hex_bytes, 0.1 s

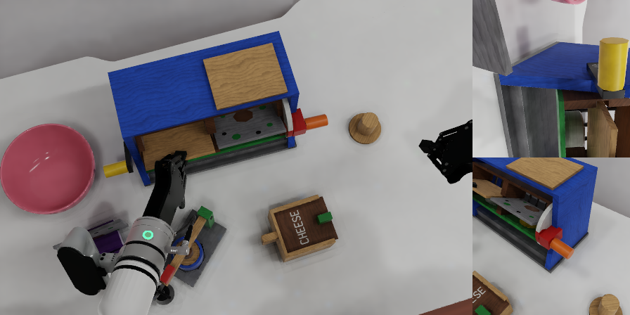R 269 774 252, -57 74 36, 54 0 84, 0. L -83 822 250, 19 48 86, -15 -85 51, 5. Camera 947, 0 96 29, 100 0 0

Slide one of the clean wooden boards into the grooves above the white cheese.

800800800800800800FFF80B7FF809800800800FFF
